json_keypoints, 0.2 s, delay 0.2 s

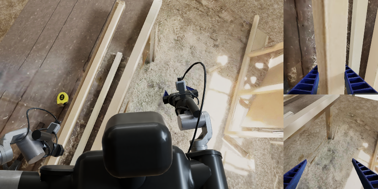R 447 -231 116, 82 11 -56, 14 -99 2, 103. L 198 360 88, 15 -7 -99, -37 -93 1, 48. Camera -48 -34 1260, 39 -2 -92, -8 -100 -1
{"right": {"points": [349.0, -244.1, 183.8, 438.6, -170.3, 115.1, 455.9, -292.5, 117.2]}, "left": {"points": [180.0, 369.0, 206.8, 185.6, 328.9, 88.8, 211.1, 392.0, 88.2]}}

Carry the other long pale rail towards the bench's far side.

{"left": {"points": [185.4, 367.8, 210.0, 200.9, 348.1, 92.0, 209.9, 370.0, 91.9]}}
